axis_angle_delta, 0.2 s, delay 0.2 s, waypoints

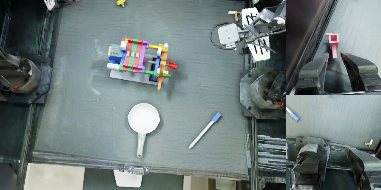R 82 -291 265, 5 12 -99, 97 24 8, 32. L 366 343 30, 28 -65 -70, -92 -40 0, 24. Camera -272 -11 1031, 23 1 -97, 7 -100 0

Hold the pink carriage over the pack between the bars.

right position: 0.0 0.0 0.0; rotation: -0.75 0.12 -0.65 0.5; gripper: 3.2
left rotation: -0.88 0.46 -0.05 0.6; gripper: 0.0
